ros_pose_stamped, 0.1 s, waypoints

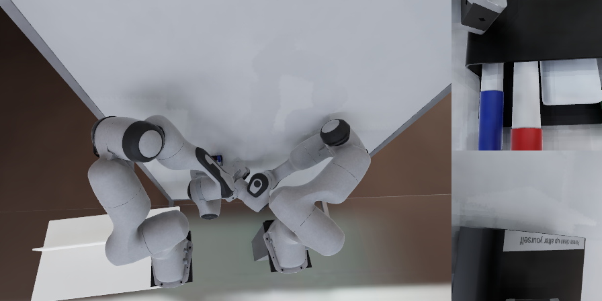R 333 7 165, 74 66 -9, -67 73 -13, 0. L 347 35 259, 96 -11 -28, 11 99 -1, 18. Camera -128 4 1289, 46 -3 -89, -11 -99 -2
right_pose: {position: {x: 0.3330, y: 0.0069, z: 0.1654}, orientation: {x: -0.309, y: 0.672, z: 0.198, w: 0.643}}
right_gripper: {position: 0.0000}
left_pose: {position: {x: 0.3469, y: 0.0347, z: 0.2594}, orientation: {x: 0.041, y: 0.798, z: -0.036, w: 0.601}}
left_gripper: {position: 0.0181}

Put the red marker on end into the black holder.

right_pose: {position: {x: 0.3392, y: 0.0044, z: 0.1689}, orientation: {x: -0.308, y: 0.671, z: 0.192, w: 0.647}}
left_pose: {position: {x: 0.3519, y: 0.0249, z: 0.2483}, orientation: {x: 0.044, y: 0.791, z: -0.047, w: 0.609}}
left_gripper: {position: 0.0000}
